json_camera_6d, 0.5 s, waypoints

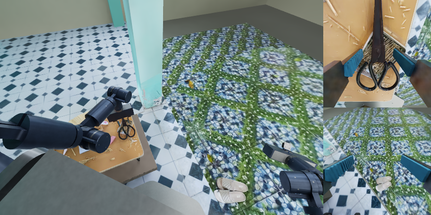R 581 202 726, 27 -12 96, 92 31 -22, 92. L -260 108 968, -1 62 78, 92 -30 25, 59. Base. Head 22 52. Camera 860, 1 -62 -79
{"right": {"position": [0.581, 0.202, 0.726], "rotation": [0.270, -0.944, -0.192, 0.924, 0.310, -0.223], "gripper": 0.092}, "left": {"position": [-0.260, 0.108, 0.968], "rotation": [-0.386, -0.726, 0.569, 0.922, -0.295, 0.249], "gripper": 0.059}, "base": [0.000, 0.000, 0.000], "head": [0.385, 0.907]}

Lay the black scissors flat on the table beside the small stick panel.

{"right": {"position": [0.581, 0.202, 0.726], "rotation": [0.270, -0.943, -0.195, 0.924, 0.311, -0.222], "gripper": 0.092}, "left": {"position": [-0.261, 0.109, 0.970], "rotation": [-0.386, -0.726, 0.569, 0.922, -0.295, 0.249], "gripper": 0.058}, "base": [0.000, 0.000, 0.001], "head": [0.383, 0.906]}
